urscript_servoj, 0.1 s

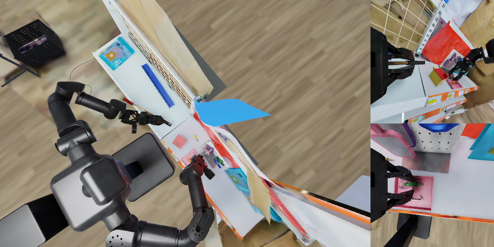R joints -98 -41 123 -109 147 -47 -40, 416 -200 16, 0 0 -100, -98 -18 0, 32. L joints 12 77 -39 -126 -7 1 20, 368 155 83, 74 -60 -31, -57 -31 -76, 16. Camera 418 -52 1194, 6 10 -99, 84 -55 0
servoj([-1.7108, -0.7123, 2.1549, -1.9029, 2.5618, -0.8198, -0.6942]) # right
rq_move(168) # right
servoj([0.2127, 1.3513, -0.6849, -2.1944, -0.1167, 0.0250, 0.3476]) # left
rq_move(212) # left

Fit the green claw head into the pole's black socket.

servoj([-1.7072, -0.7102, 2.1539, -1.9058, 2.5632, -0.8281, -0.6849]) # right
rq_move(255) # right
servoj([0.2373, 1.3718, -0.6757, -2.2893, -0.0195, 0.1238, 0.3493]) # left
rq_move(255) # left
